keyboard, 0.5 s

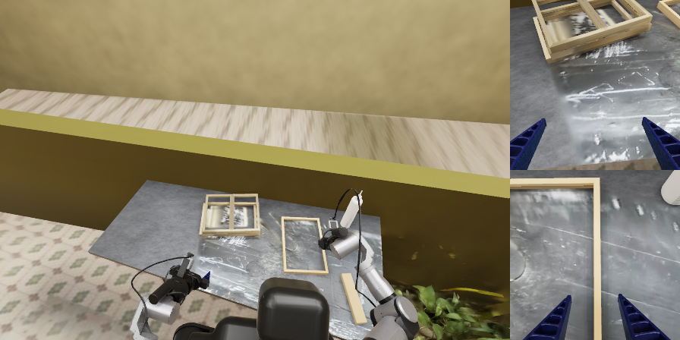R 389 1138 627, 0 84 54, 100 1 -1, 51. L -212 1091 479, 29 56 77, 93 1 -36, 103. Camera 1245, 2 71 70, 100 -3 0

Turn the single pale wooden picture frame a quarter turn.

R> f5 w3 k4 x1
